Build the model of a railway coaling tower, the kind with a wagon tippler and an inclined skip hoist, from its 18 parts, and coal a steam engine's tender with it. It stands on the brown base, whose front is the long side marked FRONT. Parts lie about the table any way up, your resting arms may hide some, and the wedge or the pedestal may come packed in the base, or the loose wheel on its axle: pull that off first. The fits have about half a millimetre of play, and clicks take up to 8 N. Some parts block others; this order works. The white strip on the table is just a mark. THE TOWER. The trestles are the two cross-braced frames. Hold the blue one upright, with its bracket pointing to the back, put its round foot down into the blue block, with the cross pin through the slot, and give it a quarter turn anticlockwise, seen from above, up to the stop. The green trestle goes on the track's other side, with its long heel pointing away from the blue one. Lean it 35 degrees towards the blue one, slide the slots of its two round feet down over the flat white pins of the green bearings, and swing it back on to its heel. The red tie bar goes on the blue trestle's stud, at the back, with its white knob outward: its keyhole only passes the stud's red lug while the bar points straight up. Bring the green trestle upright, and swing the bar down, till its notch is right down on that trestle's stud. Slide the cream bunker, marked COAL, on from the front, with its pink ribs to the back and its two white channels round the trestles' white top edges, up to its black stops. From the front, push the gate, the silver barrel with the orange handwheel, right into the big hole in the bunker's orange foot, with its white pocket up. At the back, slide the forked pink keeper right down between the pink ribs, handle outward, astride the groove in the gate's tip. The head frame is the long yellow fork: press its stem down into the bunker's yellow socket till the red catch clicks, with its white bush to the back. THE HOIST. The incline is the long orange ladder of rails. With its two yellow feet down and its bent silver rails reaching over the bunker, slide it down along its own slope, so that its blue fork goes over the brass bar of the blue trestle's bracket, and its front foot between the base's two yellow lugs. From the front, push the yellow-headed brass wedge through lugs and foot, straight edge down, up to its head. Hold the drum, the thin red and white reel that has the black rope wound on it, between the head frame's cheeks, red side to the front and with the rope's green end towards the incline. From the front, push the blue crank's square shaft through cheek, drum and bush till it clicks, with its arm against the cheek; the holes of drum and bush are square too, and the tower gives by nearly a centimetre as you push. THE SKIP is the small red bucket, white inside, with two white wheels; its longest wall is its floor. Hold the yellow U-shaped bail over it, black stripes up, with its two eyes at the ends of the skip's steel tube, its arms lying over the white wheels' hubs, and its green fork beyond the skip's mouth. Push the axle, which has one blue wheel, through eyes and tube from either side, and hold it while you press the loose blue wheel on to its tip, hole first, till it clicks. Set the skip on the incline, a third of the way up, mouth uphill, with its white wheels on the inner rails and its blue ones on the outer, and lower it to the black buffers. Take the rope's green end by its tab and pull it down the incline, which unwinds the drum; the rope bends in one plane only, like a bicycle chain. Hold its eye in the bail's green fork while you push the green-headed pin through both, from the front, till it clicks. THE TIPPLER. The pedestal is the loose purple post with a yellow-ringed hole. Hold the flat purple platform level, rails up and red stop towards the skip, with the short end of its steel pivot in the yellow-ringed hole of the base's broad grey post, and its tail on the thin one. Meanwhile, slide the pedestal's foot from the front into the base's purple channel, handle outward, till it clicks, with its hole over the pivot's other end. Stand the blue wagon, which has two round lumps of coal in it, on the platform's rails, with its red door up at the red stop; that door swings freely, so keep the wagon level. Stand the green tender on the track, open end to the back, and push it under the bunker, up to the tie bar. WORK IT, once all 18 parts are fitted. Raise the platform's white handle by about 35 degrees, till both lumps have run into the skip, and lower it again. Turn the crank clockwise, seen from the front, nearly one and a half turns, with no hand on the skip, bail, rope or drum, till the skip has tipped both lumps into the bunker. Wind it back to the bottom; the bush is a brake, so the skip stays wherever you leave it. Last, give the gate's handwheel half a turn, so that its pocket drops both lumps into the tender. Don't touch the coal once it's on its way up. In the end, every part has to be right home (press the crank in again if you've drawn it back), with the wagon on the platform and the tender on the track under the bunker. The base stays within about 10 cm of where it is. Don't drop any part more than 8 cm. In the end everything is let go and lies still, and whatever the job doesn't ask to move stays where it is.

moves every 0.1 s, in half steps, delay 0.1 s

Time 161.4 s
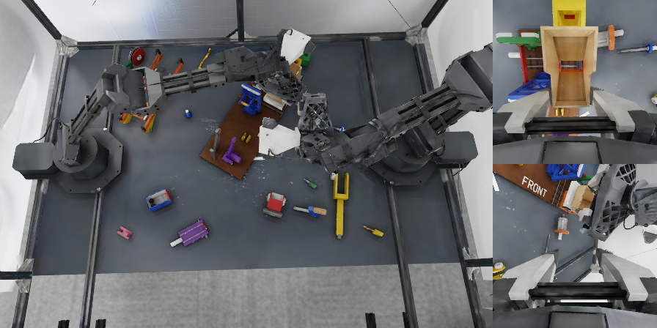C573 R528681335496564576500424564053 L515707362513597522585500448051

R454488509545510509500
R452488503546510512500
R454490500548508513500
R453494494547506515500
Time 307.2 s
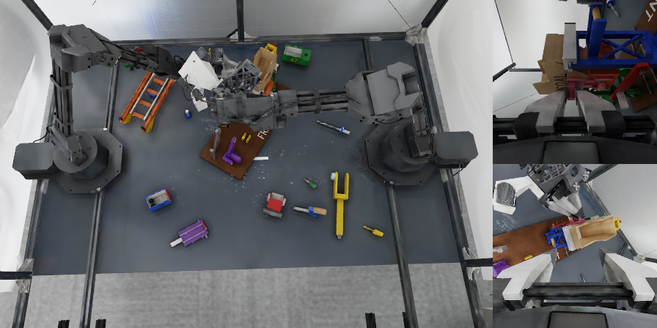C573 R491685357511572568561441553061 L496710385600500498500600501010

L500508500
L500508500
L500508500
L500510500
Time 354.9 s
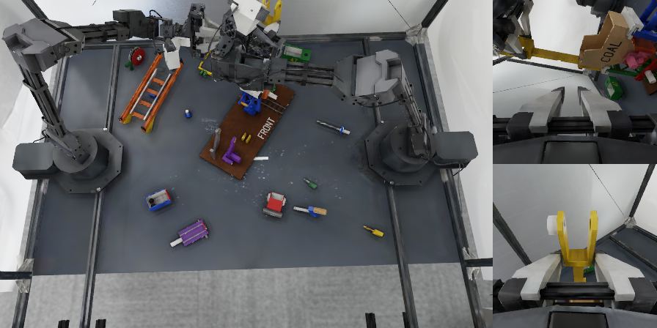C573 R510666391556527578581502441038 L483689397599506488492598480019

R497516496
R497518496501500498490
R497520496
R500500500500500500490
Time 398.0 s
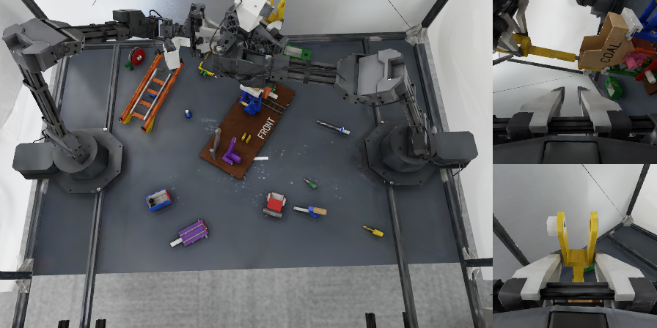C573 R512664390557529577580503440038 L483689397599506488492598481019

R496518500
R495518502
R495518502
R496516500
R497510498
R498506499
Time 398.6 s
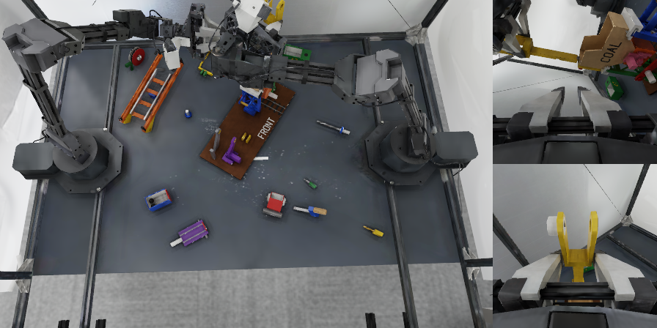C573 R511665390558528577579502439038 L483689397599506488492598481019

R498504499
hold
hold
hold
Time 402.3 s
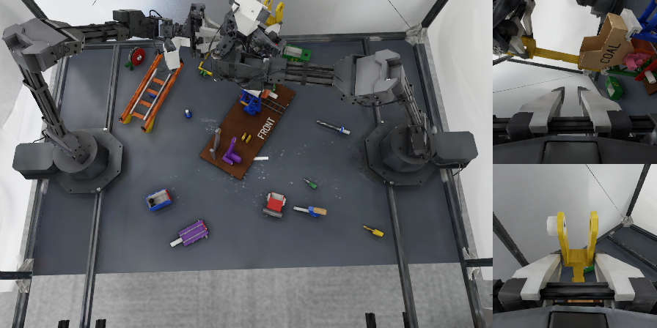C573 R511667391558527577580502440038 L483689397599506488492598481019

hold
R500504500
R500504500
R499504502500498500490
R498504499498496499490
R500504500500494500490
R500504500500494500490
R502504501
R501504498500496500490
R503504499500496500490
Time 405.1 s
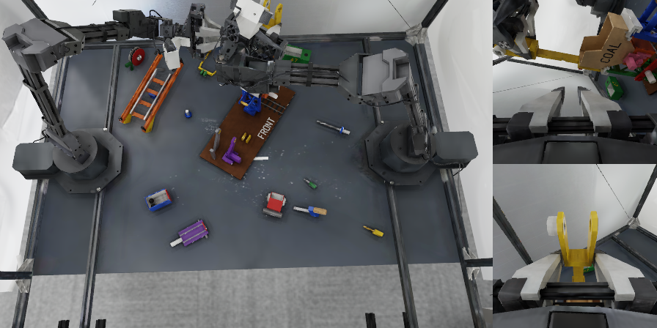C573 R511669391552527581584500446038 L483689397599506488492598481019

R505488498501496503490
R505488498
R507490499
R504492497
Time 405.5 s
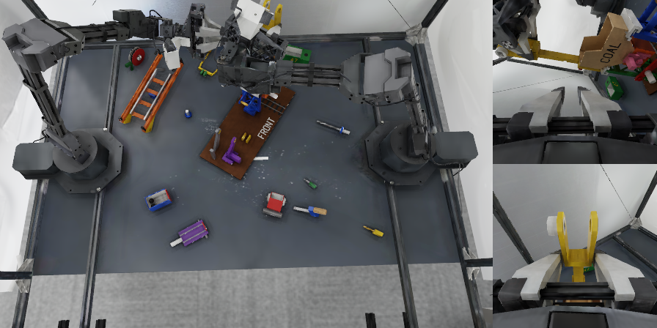C573 R511669391550528582585500447038 L483689397599506488492598481019

R502498497
R502498497
R501502498
hold
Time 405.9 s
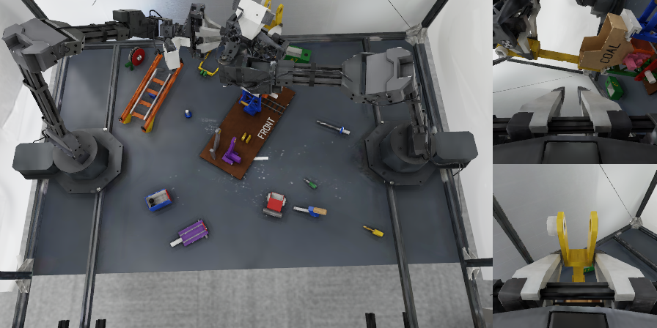C573 R511669391550528582585501447038 L483689397599506488492598481019

hold
hold
hold
R501496498
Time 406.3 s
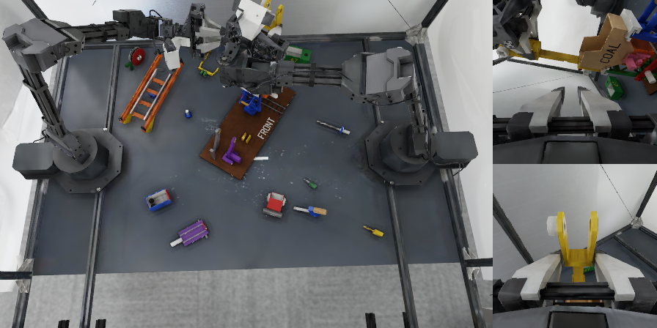C573 R511670391550528582585501448038 L483689397599506488492598481019

hold
R501500498
R499502497
R499504497
R500506500
R498510499
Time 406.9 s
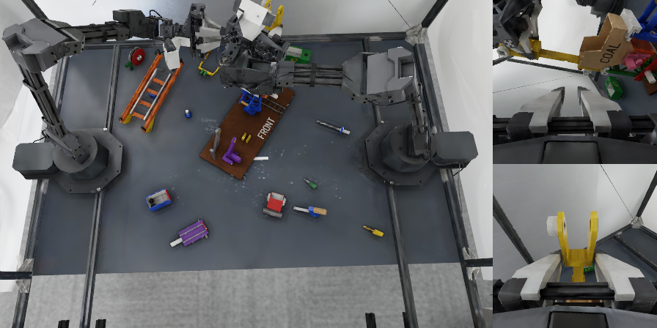C573 R511670391550528582585501448038 L483689397599506488492598481019

R497510501
R498512499
R497512501
R497512501
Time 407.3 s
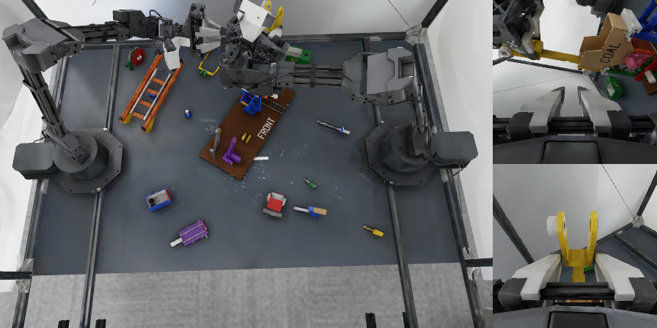C573 R511671391550528582585502448038 L483689397599506488492598481019

R497512501
R497514501
R497516501
R497518501500500496490
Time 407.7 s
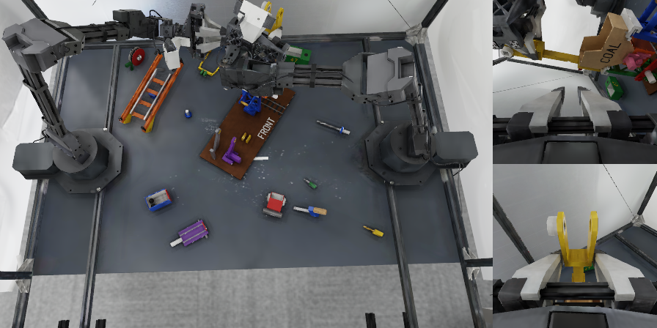C573 R511672391550528582585502448038 L483689397599506488492598481019

R496518500
R496516500
R496518500
R495520502
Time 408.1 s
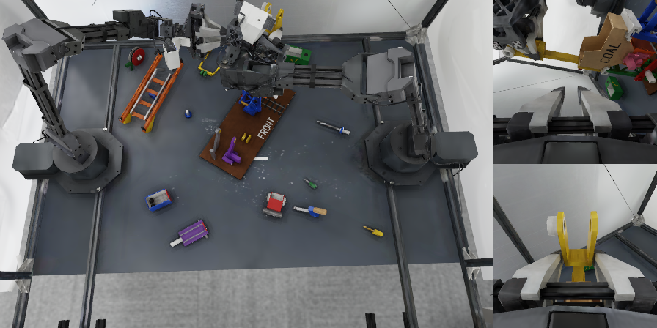C573 R511672391550528582585502448038 L483689397599506488492598481019

R495522502
R495524502
R493526501498502495490
R493526501498502495490
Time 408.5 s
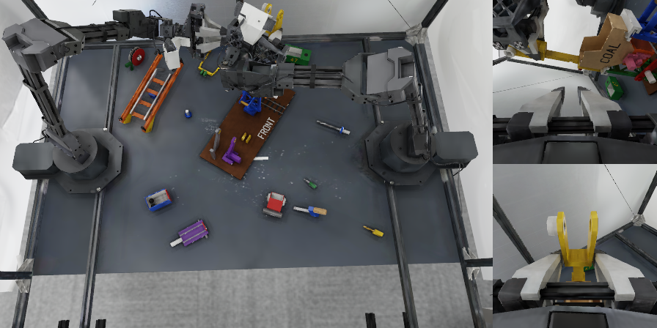C573 R511673391550528582585502448038 L483689397599506488492598481019

R493528501498502495490
R495526502
R495524502
R495522502
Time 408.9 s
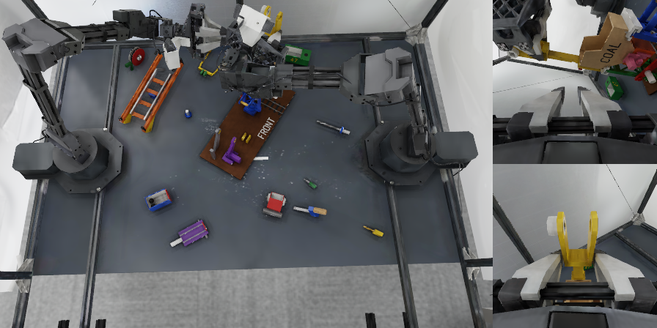C573 R511674391550528582585502447038 L483689397599506488492598481019

R495522502
R495520502
R495520502
R495520502
R496514503
R499506502
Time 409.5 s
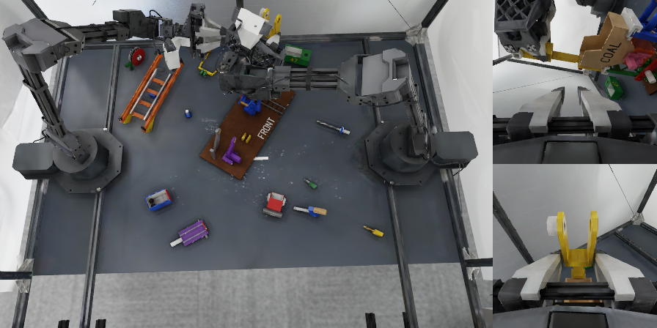C573 R511677391551527582585500447038 L483689397599506488492598481019

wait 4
R498500503
R496500503
R494498503
R493498505
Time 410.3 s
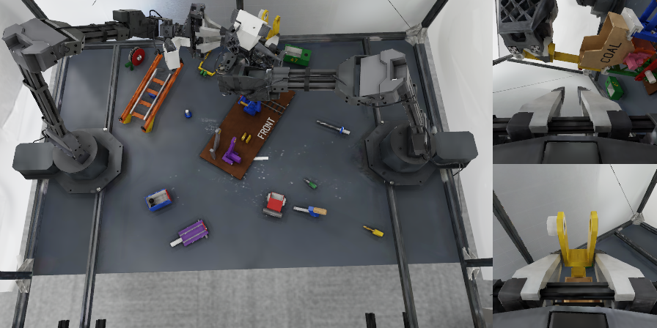C573 R510678391551527582585500447038 L483689397599506488492598481019

R494496506
R497496505
R498496503
R498496503
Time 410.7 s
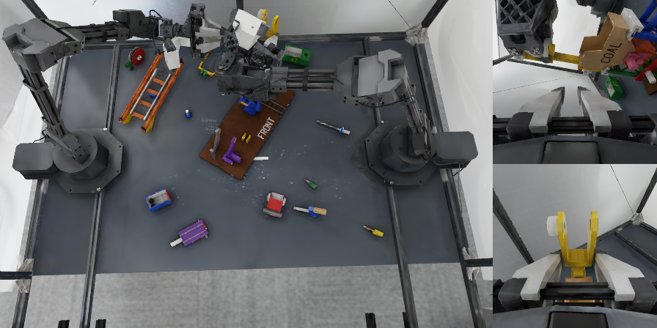C573 R510678391552527581585499447038 L483689397599506488492598481019

R498496503
R498496503
R499496502
R497496501
R497496501
R499496502
hold
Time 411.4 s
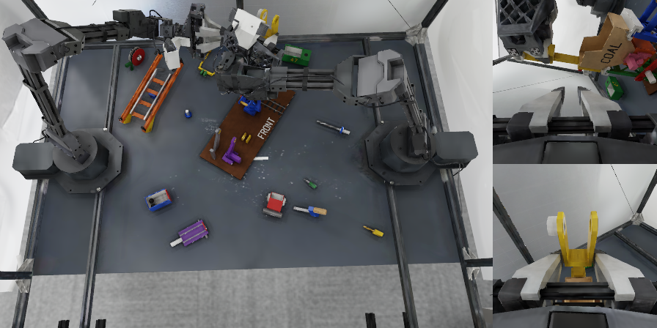C573 R510678391551527581585499447038 L483689397599506488492598481019

R500502500
R500506500
R500508500500500500490
R500510500
R499514502
R500516500
R498520499498500499490
R500524500
R497528501497500498490
R497530501
R497534501493500496490
R498536499490500494490
R500534500491500495490
R498532499491500495490
R498532499493500496490
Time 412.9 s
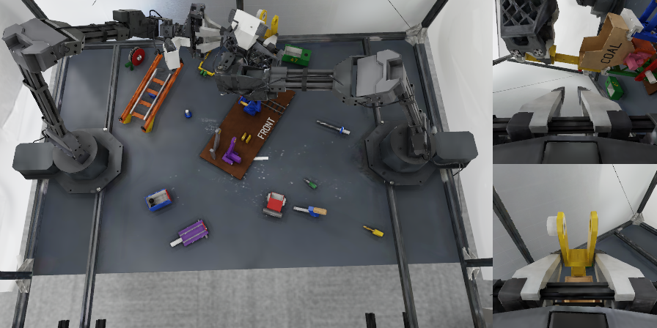C573 R509679391551527581585498447038 L483689397599506488492598481019

R500530500493500496490
R500528500493500496490
R499528497493500496490
R500528500493500496490
R500528500493500496490
R499528497493500496490
R499524497493500496490
R499520497493500496490
R500516500493500496490
R500514500493500496490
R501514498493500496490
R501512498495500497490
R501514498495500497490
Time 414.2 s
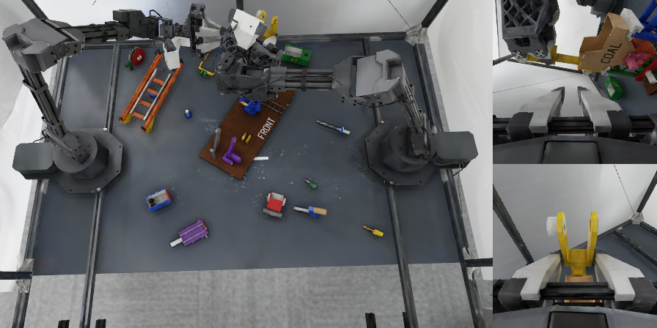C573 R509679391552528581585497447038 L483689397599506488492598481019

R501514498495500497490
R501514498495500497490
R501514498495500497490
R501514498495500497490
R501514498496500495490
R501514498496500495490
R501514498495500497490
R501514498495500497490
R500512500
R503510499
R504508497
R503508499
R503508499
R503508499
R503508499
R503508499
R503508499
R503508499
R503508499
R503508499
R504508497
R503508499
R503508499
R503508499
R503508499
R504508497
R503508499
R503508499
R505506498497502496490
R505504498
R505504498
R505504498
R505504498
R505504498
R505502498
R505504498
R504504500
R503504499
R503500499
R503498499500500500490
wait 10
R500502500
R500506500
R499506502
R499508502
R499510502
R497512501
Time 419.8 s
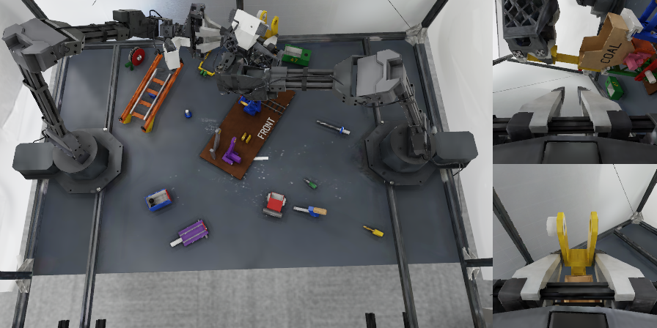C573 R510679391552528581585497447038 L483689397599506488492598481019

R497512501
R497514501
R497516501
R496516500
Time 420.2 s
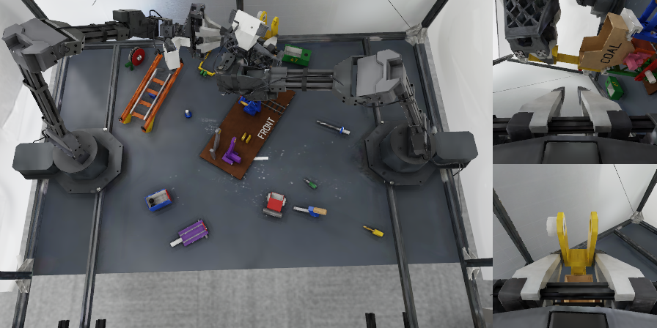C573 R510680391552528581585497447038 L483689397599506488492598481019

R497516501
R497516501
R497516501
R496516500
R496514500
R496514500
R496514500
R497514501
R496514500
R497516501
R496514500
R497514501
R497514501
R497514501
R497516501
R496514500
R497516501
R497516501
R496516500499500497525
R497516501498500499525
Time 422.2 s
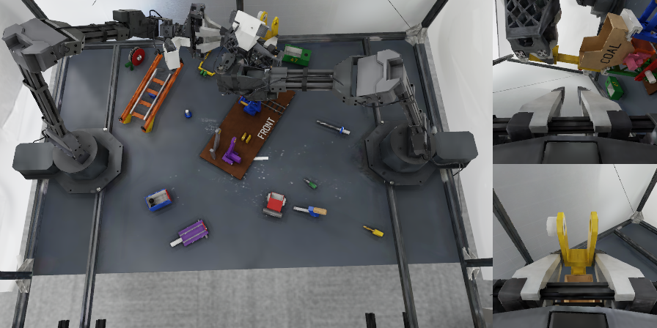C573 R510680391552529581584497447041 L483689397599506488492598481019

R496512500500500500521
R495504502
R496502503
R496498503
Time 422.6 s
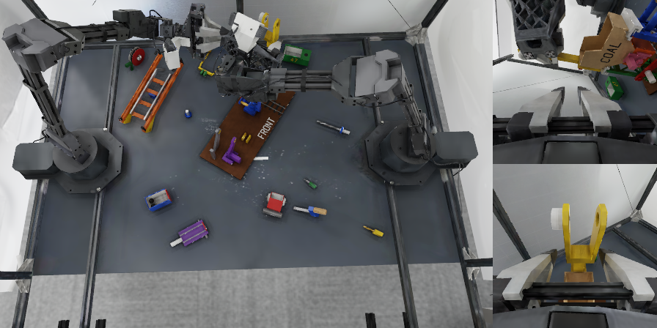C573 R510682391552529580584495447062 L483689397599506488492598481019

R497496501
R497496501
hold
hold
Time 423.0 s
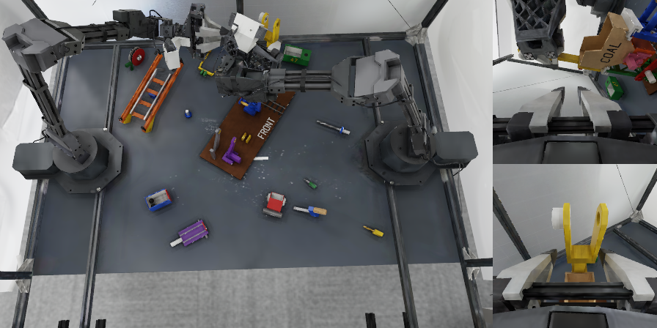C573 R510682391552529580584496447062 L483689397599506488492598481019

hold
hold
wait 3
R490494485 L507496508499492502500
R483490470 L513496518495482504500
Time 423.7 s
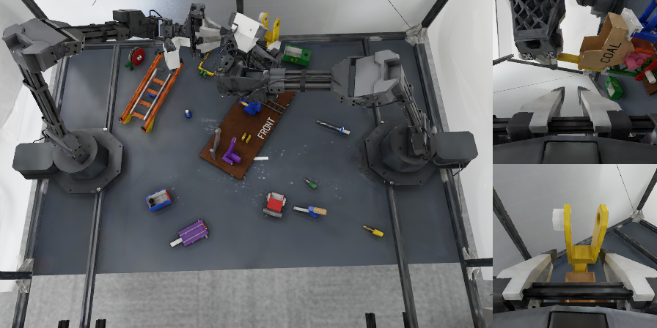C573 R509682391552529580584497446062 L483689398599506489492598480019

R477484443493496496500 L517494528492472507525
R475480422485490494500 L519492527490468506524
R478484428485490494500 L516494516491476504514
R497480443479486493500 L512496516487474507500
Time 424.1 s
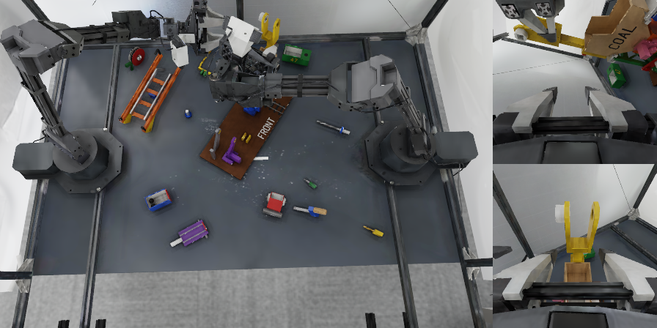C573 R506679382551532580585493448062 L486689404599510506492596474043

R514472455468482491500 L508496523484468507500
R529460464464478491500 L504500525482462508500
R537454463463474493500 L502506524481462510500
R539460462463472493500 L496510523478464511500
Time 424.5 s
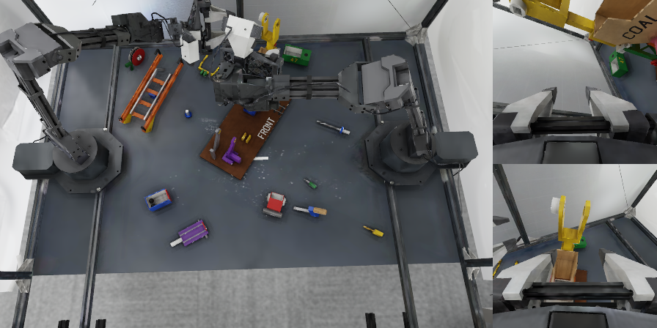C573 R509674377545544577589478460062 L486690409595516526494593463043

R539464460464470494500 L488514525476464510500
R542468462464468494500 L481516526475466509500
R543470460466466495500 L478520527474466510500
R545474461466466495500 L474522527474466510500
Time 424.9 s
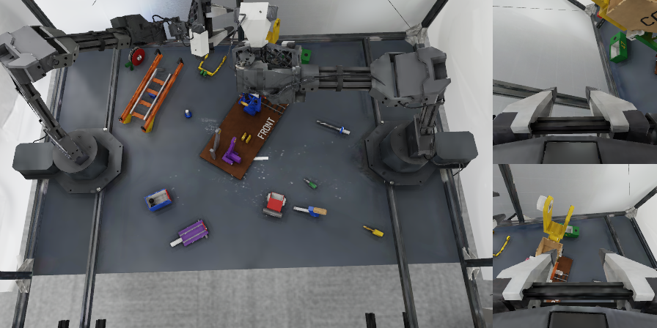C573 R516669372534559573593469482062 L483693415586527543499586448043

R546478459469466494500 L471520527475468509500
R547482457469464494500 L469520526476468507500
R547486457471462495500 L469516526476468507500
R547488457470460497500 L467516527476468507500
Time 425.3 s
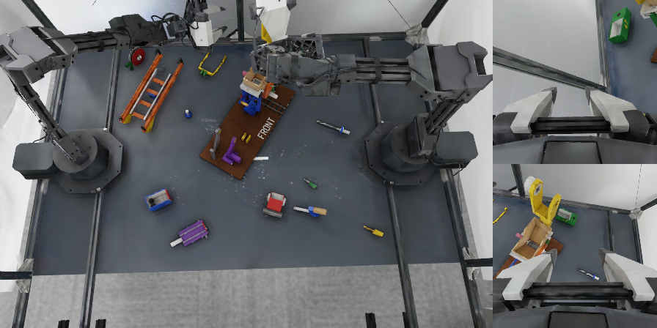C573 R524665366522571567593465507062 L476700420573541554506575435043

R545492456471460498500 L468512524476468507500
R548496456474460497500 L465510522476468505500
R547500453474460497500 L464510519476468505500
R547502453476458498500 L463510516476468505500
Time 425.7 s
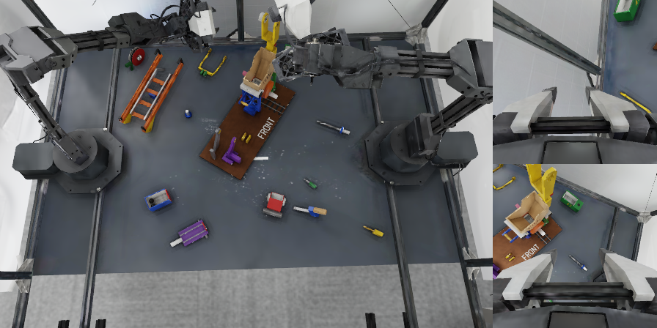C573 R532662360508581558589468533062 L469706424559555559517564425043

R545504452477458501500 L463510513476466505500
R544508454477456501500 L463508509476468505500
R544512454478456499500 L461506508480470507500
R542518454479456500500 L462508502478470506500
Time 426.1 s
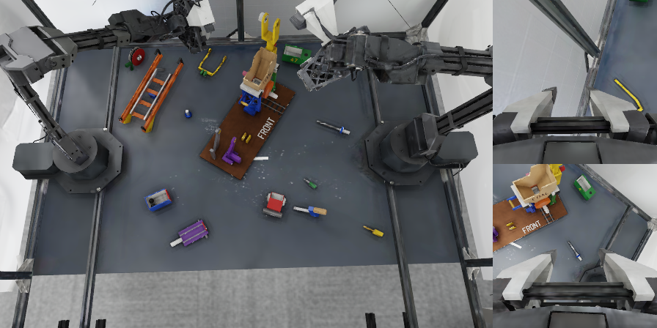C573 R541661354494588547578475557062 L462711424544567560532550420043

R540520453481456501500 L460508498476470505500
R536524456482454504500 L460508494476470507500
R534526459484454505500 L460506489475468504500
R529530464485456506500 L462504486475468504500
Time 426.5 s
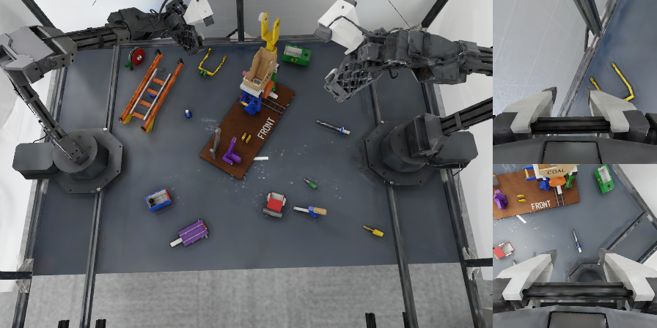C573 R549662347480592534561485578062 L454716422530579554546538420043

R527534467485456506500 L461506483474470506500
R523538472488458509500 L464504478473470508500
R520540472489458512500 L465500476474470506500
R516540472490460513500 L466500470474472506500
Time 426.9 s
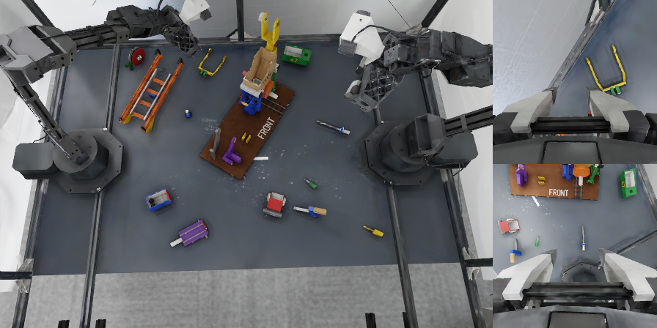C573 R555666343465591521540494592062 L448719416517589542560525424043

R513540473493460517500 L466500467475472509500
R507536474494466515500 L469494465473472508500
R502532476496474511500 L470494463472474509500
R495526484497484505500 L471490458472474509500
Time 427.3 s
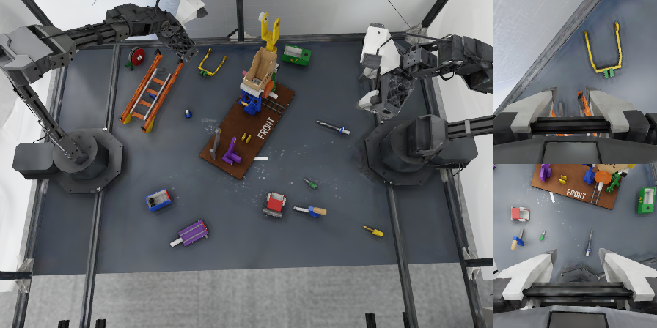C573 R558669340451586512521498598062 L442721408506596526573514433043

R492522489497490501500 L471490454472474509500
R491518492496496495500 L474490451472474509500
R491518492496496495500 L475486450470476508500
R491516492496496495500 L475484447469478510500
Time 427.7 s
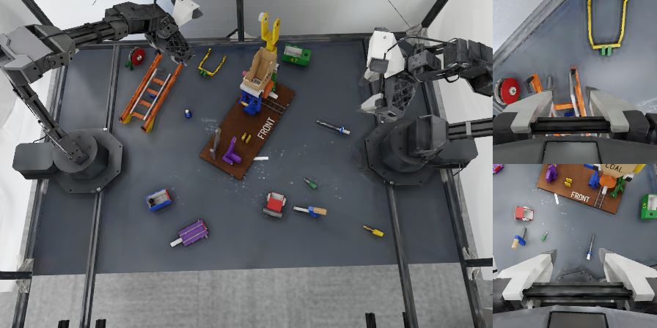C573 R558670339449585511519498598062 L437722398497600507583506444043

R491516492496496495500 L476484445468478512500
R493514496497498494500 L476488448469480510500
R494508499 L478496453475484509500
R497504498 L479500461478488506500
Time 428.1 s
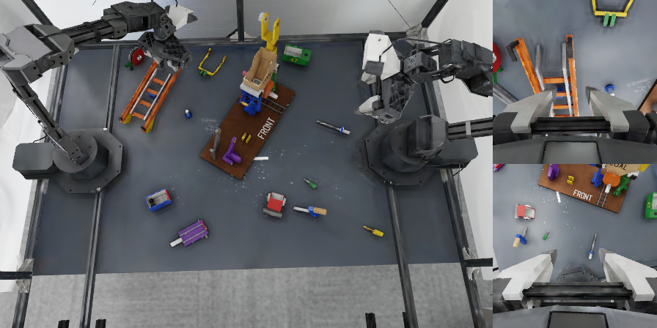C573 R557671338451586509518500598062 L434721390492599489589502454043

L482502474485494506500
L483510481490498506500
L487518486495500504500
L488522489
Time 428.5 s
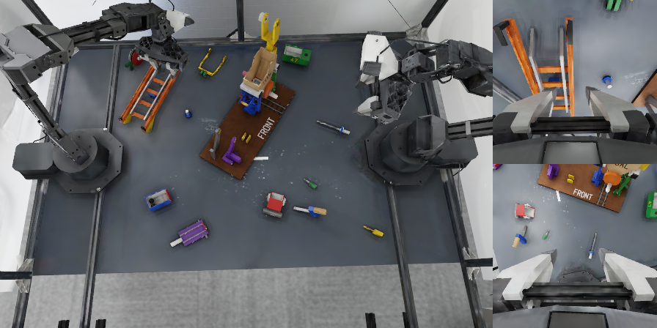C573 R557672338451587509518500598062 L432721385492598481591499458043

L487522490497500505500
L488522489497500505500
L488524489495500504500
L488524489495502504500
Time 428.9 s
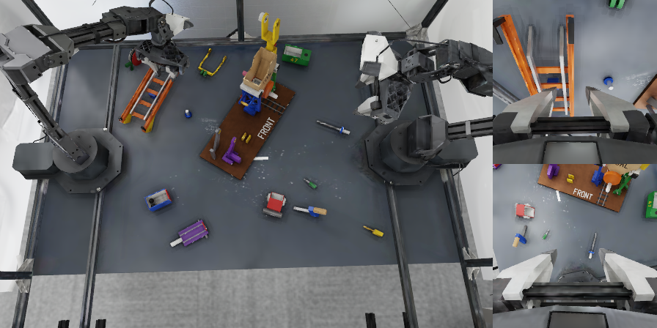C573 R557672338451587509518500598062 L432724384492598481591499459043

L487522490494502506500
L490516494497502505500
L490512494497504505500
L490510494497504505500
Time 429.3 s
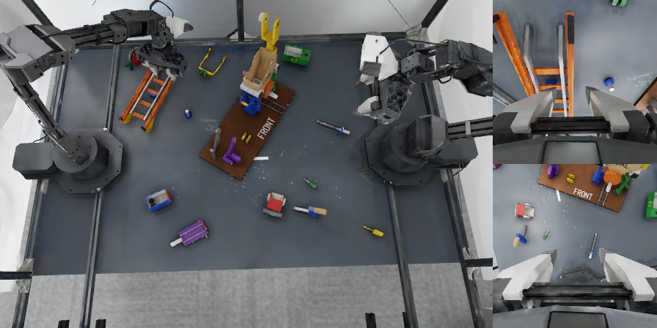C573 R557672338451587509518500598062 L432725384492598480591499459043

L490510494497504505500
L490510494497504505500
L493506496
L495504497
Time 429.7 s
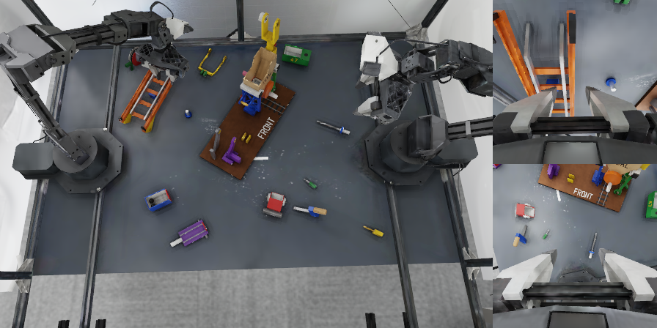C573 R557672338452587509518500598062 L431726383491597479591500459043

hold
hold
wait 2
L497510498
L493522496
